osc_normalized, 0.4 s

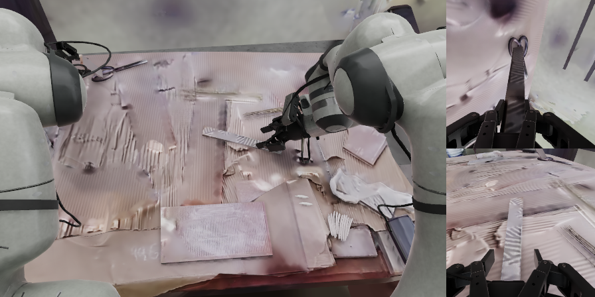R 612 -118 57, 28 76 -59, 95 -32 3, 67. L 827 465 215, 72 -41 -57, 66 12 74, 36. Camera -113 46 838, 66 -3 -75, -5 -100 0

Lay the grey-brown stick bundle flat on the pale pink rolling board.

[0.210, -0.085, 0.127, -0.292, -0.018, 0.178, -0.51, -0.232, -0.041, -0.004, -0.016, 0.028, -0.002, 1.00]
